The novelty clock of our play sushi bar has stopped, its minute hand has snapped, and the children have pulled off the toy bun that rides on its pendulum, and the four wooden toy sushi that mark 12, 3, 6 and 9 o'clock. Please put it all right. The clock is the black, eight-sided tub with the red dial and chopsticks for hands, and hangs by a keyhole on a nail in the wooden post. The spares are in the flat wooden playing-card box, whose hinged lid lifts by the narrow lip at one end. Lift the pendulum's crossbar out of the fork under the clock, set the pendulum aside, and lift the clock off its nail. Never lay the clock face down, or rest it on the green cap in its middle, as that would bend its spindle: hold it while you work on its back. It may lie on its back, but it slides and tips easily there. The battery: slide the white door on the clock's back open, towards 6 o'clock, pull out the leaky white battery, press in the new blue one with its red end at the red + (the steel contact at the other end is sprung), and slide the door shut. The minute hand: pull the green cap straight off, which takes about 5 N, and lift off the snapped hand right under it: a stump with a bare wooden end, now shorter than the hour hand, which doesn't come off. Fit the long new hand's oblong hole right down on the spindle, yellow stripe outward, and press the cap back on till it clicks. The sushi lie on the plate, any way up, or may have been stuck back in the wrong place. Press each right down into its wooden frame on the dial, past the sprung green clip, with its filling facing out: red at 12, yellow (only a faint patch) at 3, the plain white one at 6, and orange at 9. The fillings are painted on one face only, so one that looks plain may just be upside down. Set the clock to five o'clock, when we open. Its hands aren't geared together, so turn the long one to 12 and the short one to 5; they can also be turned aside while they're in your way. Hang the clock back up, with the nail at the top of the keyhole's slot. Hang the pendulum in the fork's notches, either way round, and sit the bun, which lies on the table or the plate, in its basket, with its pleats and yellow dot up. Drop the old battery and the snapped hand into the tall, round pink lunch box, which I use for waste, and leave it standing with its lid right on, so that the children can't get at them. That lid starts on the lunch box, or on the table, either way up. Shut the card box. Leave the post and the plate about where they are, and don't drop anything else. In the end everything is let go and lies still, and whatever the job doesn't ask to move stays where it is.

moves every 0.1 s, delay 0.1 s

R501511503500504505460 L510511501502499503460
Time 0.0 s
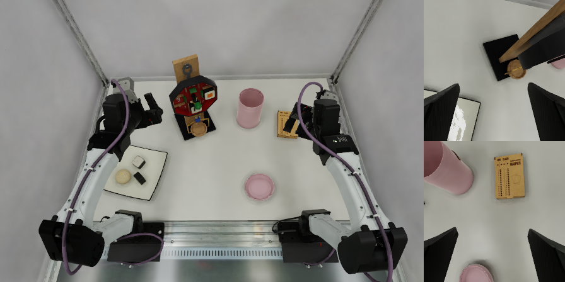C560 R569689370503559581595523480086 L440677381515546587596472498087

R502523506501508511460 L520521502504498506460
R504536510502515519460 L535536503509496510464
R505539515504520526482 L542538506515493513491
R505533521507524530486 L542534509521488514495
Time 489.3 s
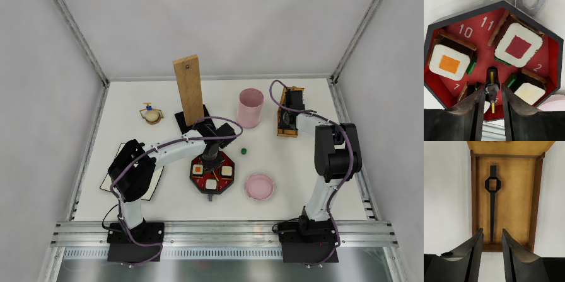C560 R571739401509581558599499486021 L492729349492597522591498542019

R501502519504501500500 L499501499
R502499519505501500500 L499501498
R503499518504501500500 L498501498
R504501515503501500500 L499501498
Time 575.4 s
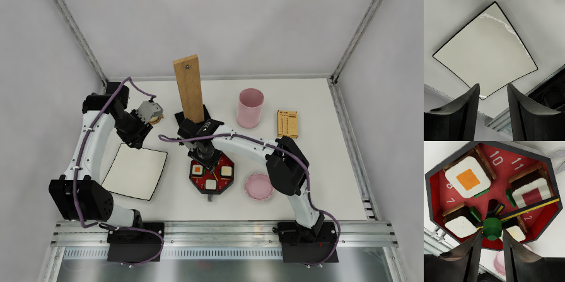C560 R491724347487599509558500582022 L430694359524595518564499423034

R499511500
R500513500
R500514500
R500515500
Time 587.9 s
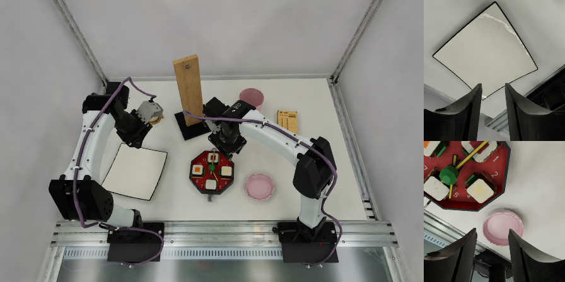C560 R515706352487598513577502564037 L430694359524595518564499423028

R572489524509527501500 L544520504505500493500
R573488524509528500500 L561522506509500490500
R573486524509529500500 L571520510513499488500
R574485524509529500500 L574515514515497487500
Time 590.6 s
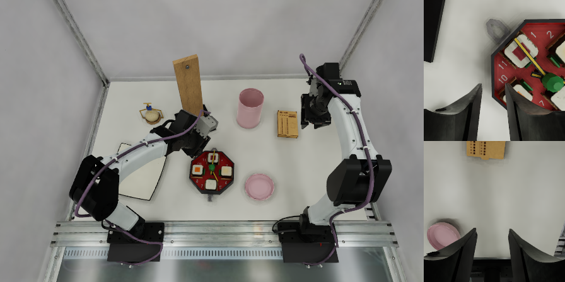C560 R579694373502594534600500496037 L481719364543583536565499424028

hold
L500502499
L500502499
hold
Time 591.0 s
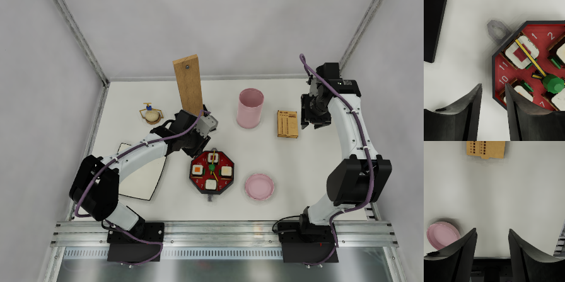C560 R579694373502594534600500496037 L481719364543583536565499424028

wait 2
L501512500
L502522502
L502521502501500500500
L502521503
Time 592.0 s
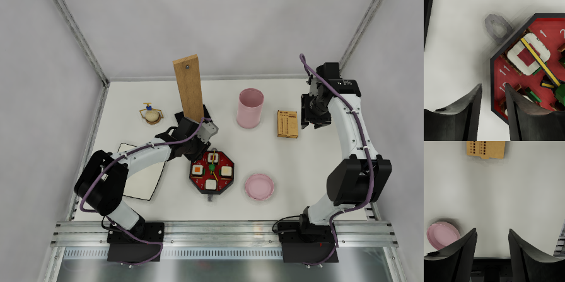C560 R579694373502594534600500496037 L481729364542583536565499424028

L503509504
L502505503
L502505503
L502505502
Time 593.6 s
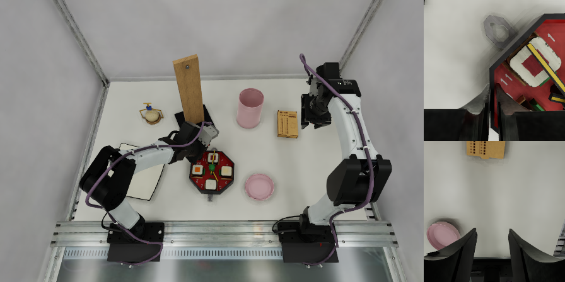C560 R579694373502594534600500496037 L482735365544582537565500424005

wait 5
L504486507504500498496
L508472513507500495496
L508473512507500496496
L507474511506500496496
L507474510506500496496
L506475510506500496496
L506475509505500497496
L506476509505500497496
L505470508505500497496
L505464507505500497496
L505459507505501497496
L505455506505501496496
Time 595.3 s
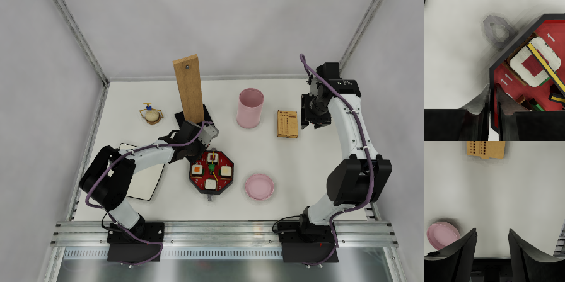C560 R579694373502594534600500496037 L481734364541584536565500424005

L506456504504501496496
L506459503503501496496
L506464503503500495496
L507468503503500495496
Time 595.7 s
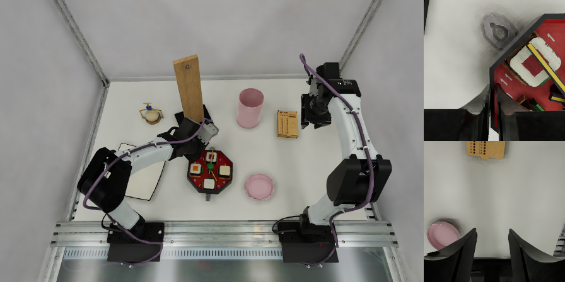C560 R579694373502594534600500496037 L480731364539585534565500424005

L507469504504500494496
L509468507506501494496
L510467509507501493496
L511466509507501492496
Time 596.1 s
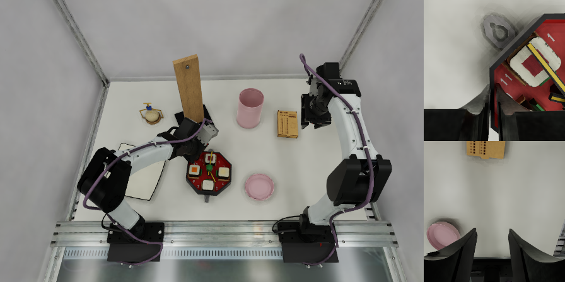C560 R579694373502594534600500496037 L479732362537587532565500424005

L511466509507501492496
L511467509507500492496
L511467509507500492496
L511467509507501492496
L511467509507501492496
L511467509507501492496
L511467509507501492496
L511466509507501492496
L500500500500500500496
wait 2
L502497500
L506486503502501496496
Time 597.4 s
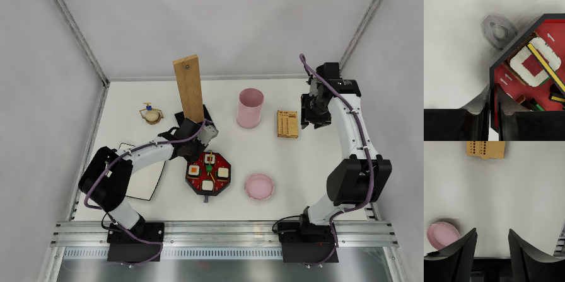C560 R579694373502594534600500496037 L478733362536588532565501424005

L512469507506501492496
L514460510508501490496
L514461509507501490496
L514462509507501490496
L514465509506501491496
L513468508506501492496
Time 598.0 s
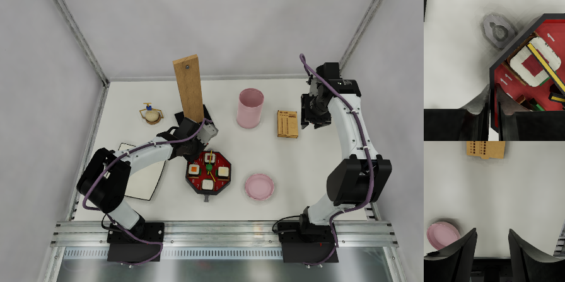C560 R579694373502594534600500496037 L478731363537587533565501424005

L513469508506501492496
L513469508506501492496
L513469508505501492496
L513469508505501492496
L513469508506501492496
L513470508506501492496
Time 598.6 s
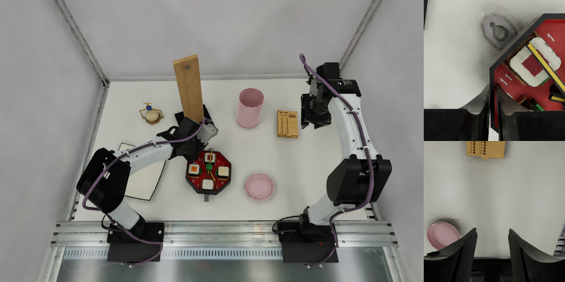C560 R579694373502594534600500496037 L478731363537587533565501424005

L512470507505501492496
L512470507505501492496
L512470507505501492496
L512470507506501492496
L512470507506501492496
L512472507505501492496
L511477506504501493496
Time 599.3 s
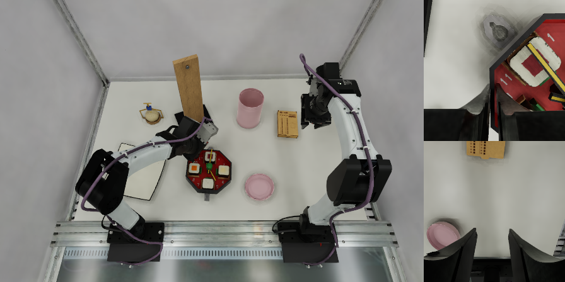C560 R579694373502594534600500496037 L479728364538586535565502424005

L511480505503501493496
L510481504503501494496
L510481504503501494496
L510481504503501494496
L510481504503501494496
L510481504503501494496
L509482504503501494496
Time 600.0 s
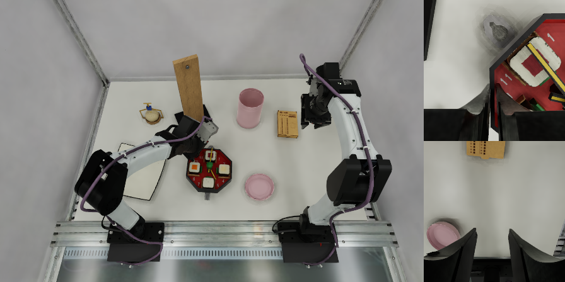C560 R579694373502594534600500496037 L479727364539585535565502424005

L508486503502501495496
L505492501501501496496
L502499500
hold
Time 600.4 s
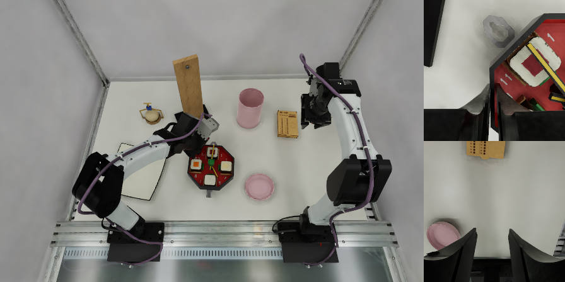C560 R579694373502594534600500496037 L481723365543582537564501424005

hold
hold
hold
L500494501503499500496
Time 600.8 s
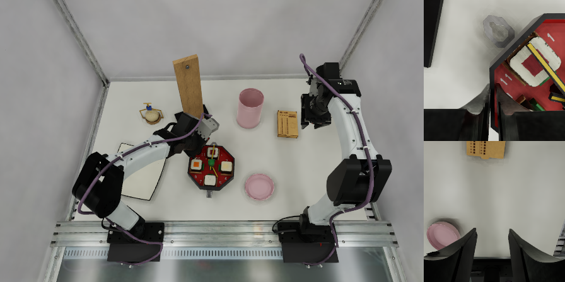C560 R579694373502594534600500496037 L482723365543582537564500423005

L500487501506498501496
L499482504514496502496
L497480507521493503496
L494482510526491504496
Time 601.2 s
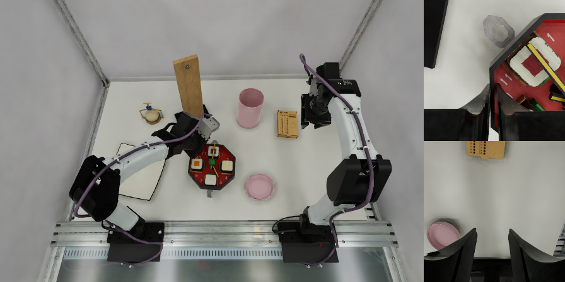C560 R579694373502594534600500496037 L483718365545578543564506423005

L491486513528489505496
L489486517530487506496
L489481520532486506496
L488475522534486505496
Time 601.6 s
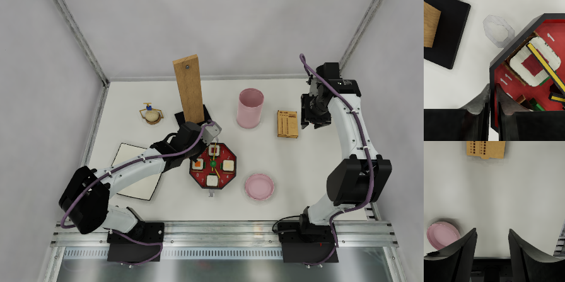C560 R579694373502594534600500496037 L483715364540568562566526429005

L487469522535486504496
L486464522536486503496
L486460522537486503496
L485456520538485503496
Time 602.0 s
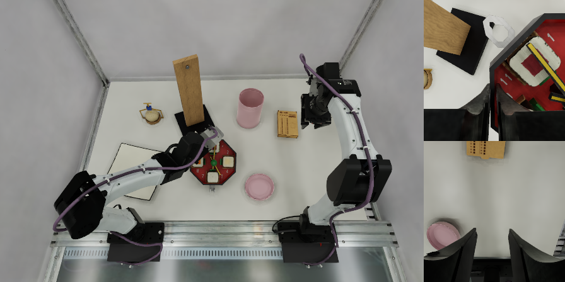C560 R579694373502594534600500496037 L482709366535551579567545441005

L485453519538485502496
L483449516538484502496
L481446515538483501496
L480443513537483500496
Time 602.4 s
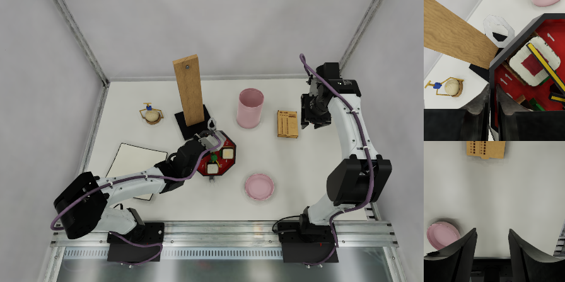C560 R579694373502594534600500496037 L482699369531526592567563460005

L479444511536483500496
L479445508535483500496
L479446505534483501496
L478442502533483500496
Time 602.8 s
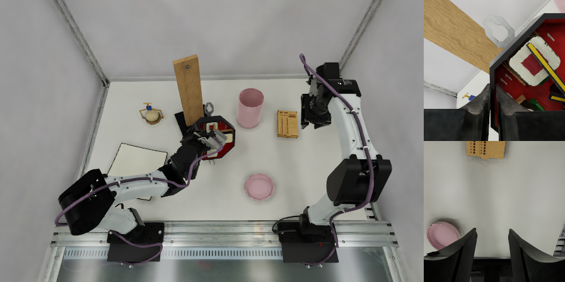C560 R579694373502594534600500496037 L481684372524496597568572487005

L477437499533484500496
L477437498529486499496
L479438498527487498496
L483453500519490496496
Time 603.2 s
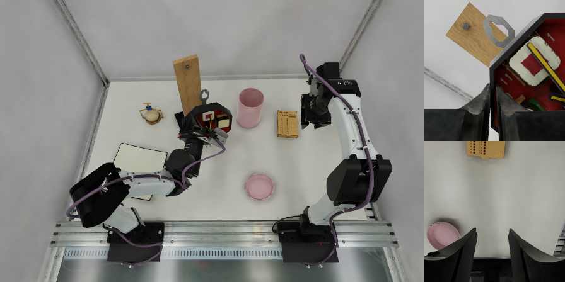C560 R579694373502594534600500496037 L478668372517471594565575511005

L487470503513493496496
L490488506507495498496
L492497509504496500496
L495499509503497500496
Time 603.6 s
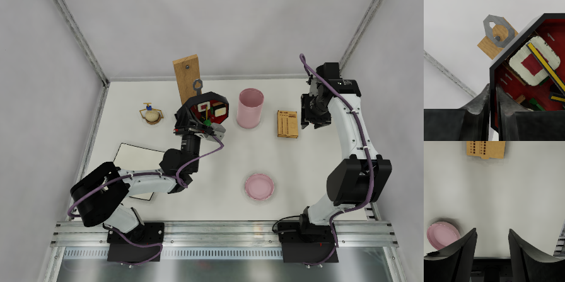C560 R579694373502594534600500496037 L476661373512463592567571521005

L497499509503498500496
L497499509503498499496
L498499510503499499496
L498499511503499499496
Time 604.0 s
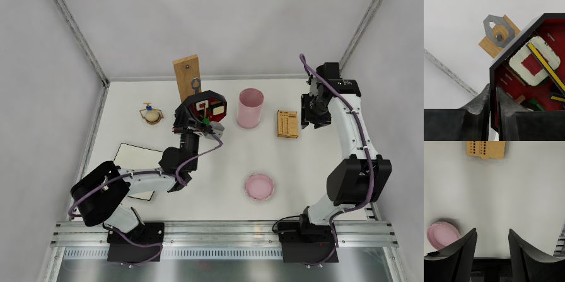C560 R579694373502594534600500496037 L474661374511462592566572522005

L498499511503499499496
L498500511
L499500510
L499501510
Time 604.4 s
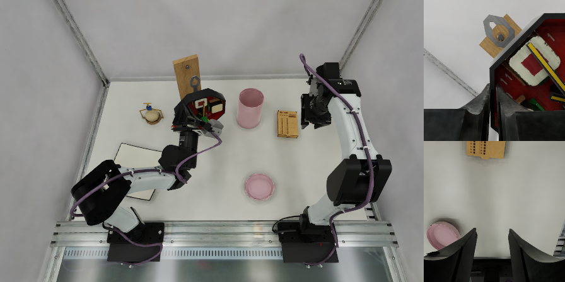C560 R579694373502594534600500496037 L473661376511461592565573523005

L499501511501500497496
L498501511501500497496
L498502512
L499502512
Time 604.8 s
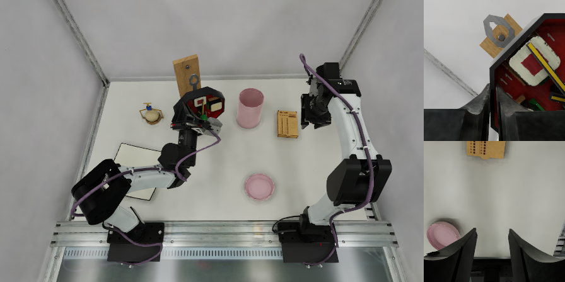C560 R579694373502594534600500496037 L473661377511461591565572523005

L499502512
L500503512
L499504512
L499504512
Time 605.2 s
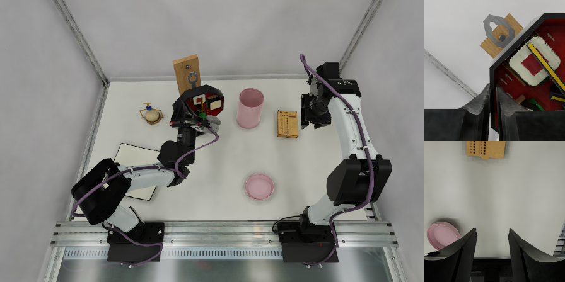C560 R579694373502594534600500496037 L472661379511461591566572523005

L499504512
L499503512
L499503512
L499503511
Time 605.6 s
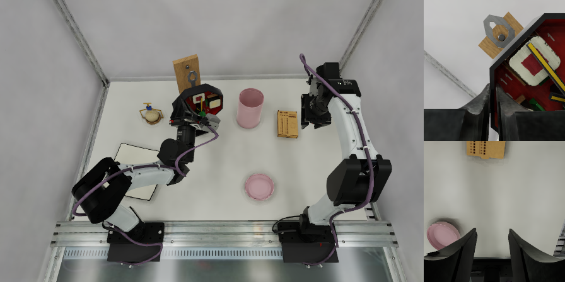C560 R579694373502594534600500496037 L472661381511461591566572523005

L499503509
L499503507
L500502506
L499502506
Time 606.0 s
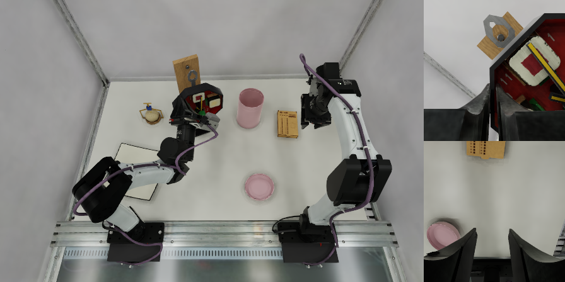C560 R579694373502594534600500496037 L472661382512461591566572522005

L499502506
L499502506
L499502506
L499502506
L498501505
L497499503502498498496
L497496500502499497496
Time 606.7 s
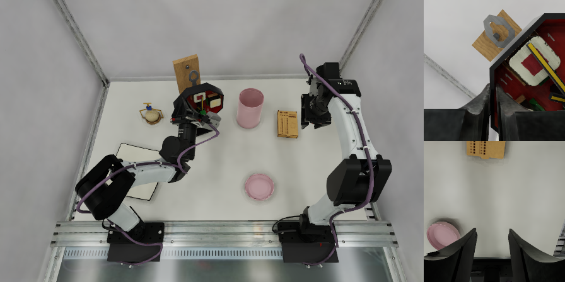C560 R579694373502594534600500496037 L472663384511463592565573522005

L497494498503499497496
L497494498503499497496
L497494498502499497496
L497495498502499498496
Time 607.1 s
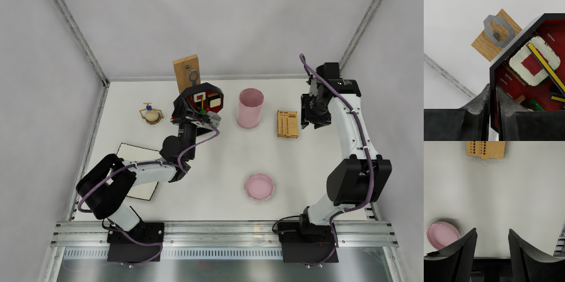C560 R579694373502594534600500496037 L472663384511462592565573522005

L497495498502499498496
L497496498
L497496498
L496496499
L495496500
L495497502
L494497503
L495497503501500497496
L496497503
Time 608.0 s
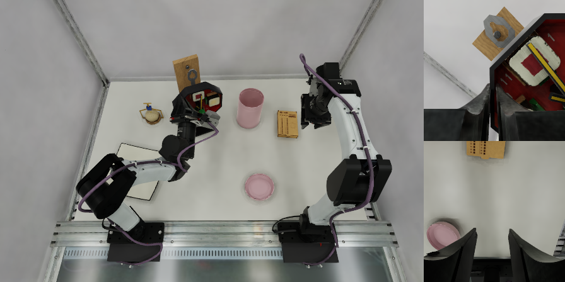C560 R579694373502594534600500496037 L471663385510462592565572523005

L497497503
L497498503
L498498504
L498499504
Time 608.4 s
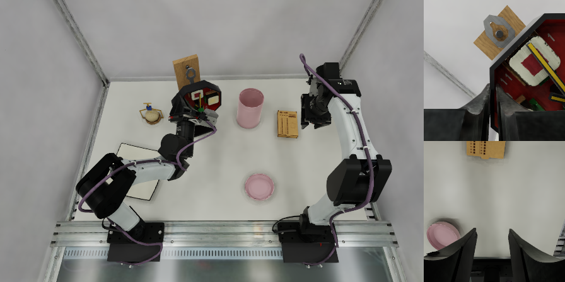C560 R579694373502594534600500496037 L470663386510461592566571523005

L498500504
L498501504499501499496
L498501504
L498501505
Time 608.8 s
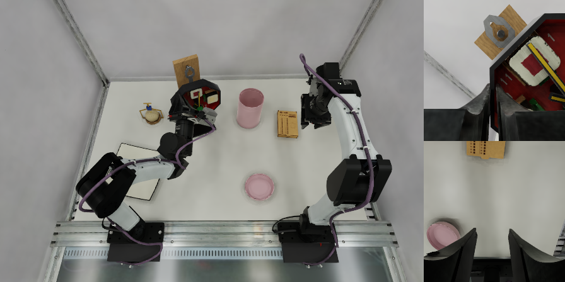C560 R579694373502594534600500496037 L469663387510461592567571523005

L498500503
L499499502
hold
hold
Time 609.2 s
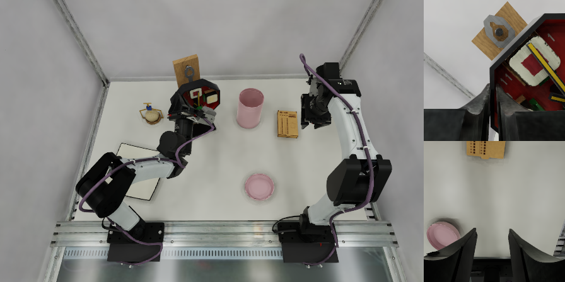C560 R579694373502594534600500496037 L469663388510462592567571522005

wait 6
L499499501
L498499502
L498499503
L498499504
L500499504
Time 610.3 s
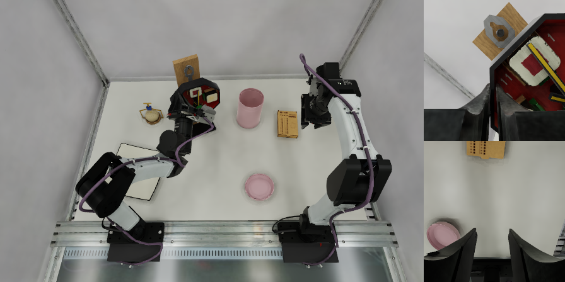C560 R579694373502594534600500496037 L468662389509462592568570522005

L501499504
L501500503
L502502502
L502503502
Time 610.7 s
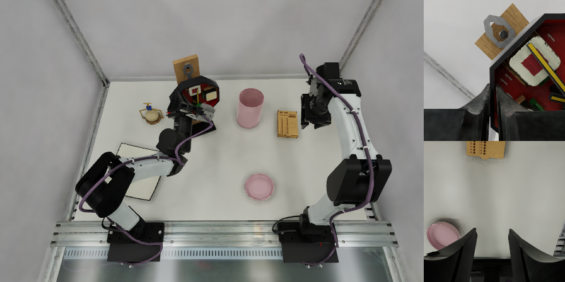C560 R579694373502594534600500496037 L468662389509461592568570523005

L502503501
L502502501
L502502501
L501502501
L501502501
L501502501
L501502501
L501502501
L501502500
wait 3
L500501501
L499501502
L499501504
L498501504
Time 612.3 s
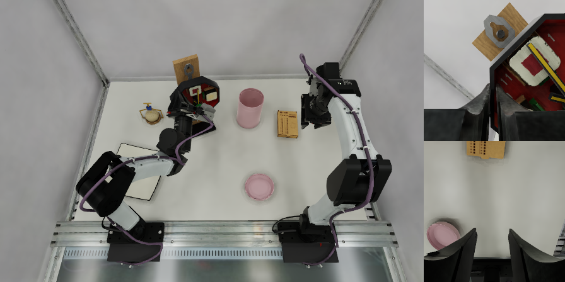C560 R579694373502594534600500496037 L469662390510462592568570522005

L499500504
L499499504
L499499504
L499499505
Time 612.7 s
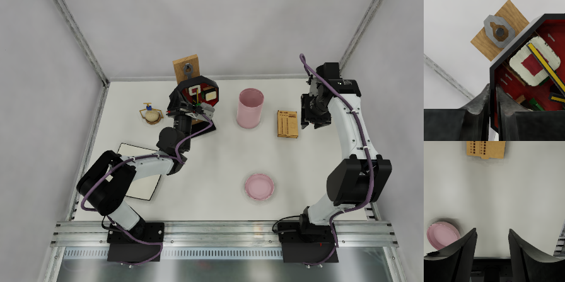C560 R579694373502594534600500496037 L468663391510462592567571522005

L499500505
L499500505
L499499505
L498499505
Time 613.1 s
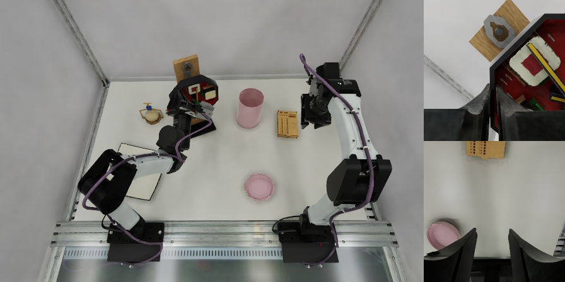C560 R579694373502594534600500496037 L468663393510462592567571522005

L498498506
L498498506
L499499504
L500499502
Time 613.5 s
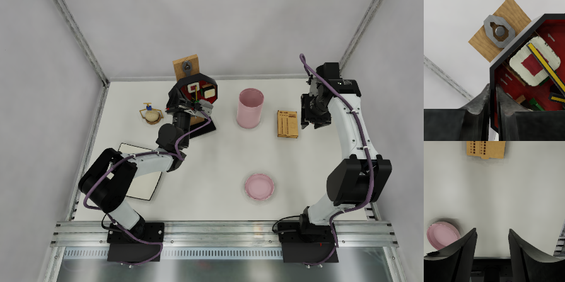C560 R579694373502594534600500496037 L467663394510462592567571522005

hold
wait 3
L500501500
L500504501
L499506501
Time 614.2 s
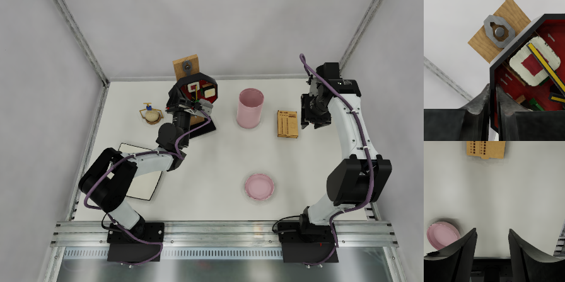C560 R579694373502594534600500496037 L467663395510463592567571521005

L499507500
L498506499
L498508499
L498510498
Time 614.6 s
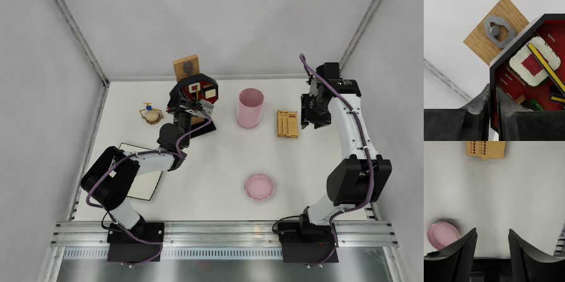C560 R579694373502594534600500496037 L468664395511462592568571521005

L498512498
L497513498
L497515498
L497517498
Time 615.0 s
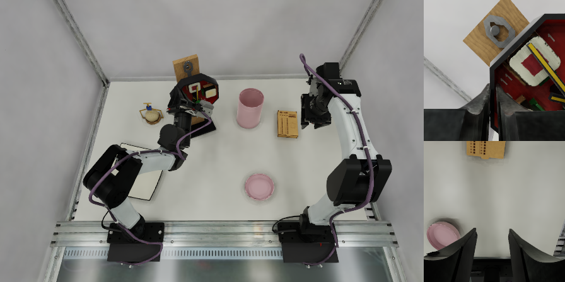C560 R579694373502594534600500496037 L468665395510460591568569523005

L498519497
L498518497
L497518497497499502496
L497518497496499502496
